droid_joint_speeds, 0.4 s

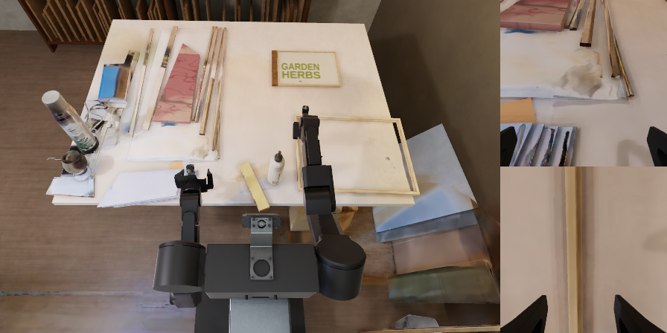R joints -50 4 6 -52 -6 -4 86, 634 -226 80, 28 -1 -96, -5 -100 0, 49. L joints -1 -5 2 112 6 2 -43, 448 230 98, 93 0 -37, 1 -100 2, 99. Camera -153 45 1208, 49 -3 -87, -2 -100 2

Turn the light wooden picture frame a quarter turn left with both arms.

[-0.04, -0.01, -0.01, 0.09, -0.02, 0.00, -0.02, 0.51, 0.00, 0.00, 0.00, 0.00, 0.00, 0.00, 0.00, 0.01]
